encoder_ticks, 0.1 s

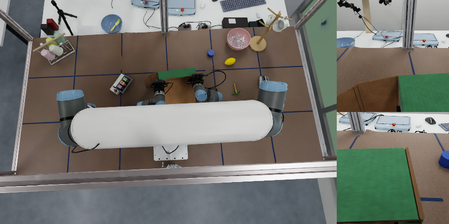R joints 21 -74 103 -63 58 71, 498 -214 97, 73 2 -68, 3 -100 0, 10. L joints -12 -125 -99 -100 -38 -79, 471 66 160, 86 2 -50, 2 -100 -1, 4. Camera -148 13 1628, 24 0 -97, -5 -100 -1
2286,1210,3224,1329,2711,2851,10,1913,624,916,914,1613,1147,4

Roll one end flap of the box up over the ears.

2286,1210,3225,1328,2712,2851,0,1913,624,916,914,1613,1147,30
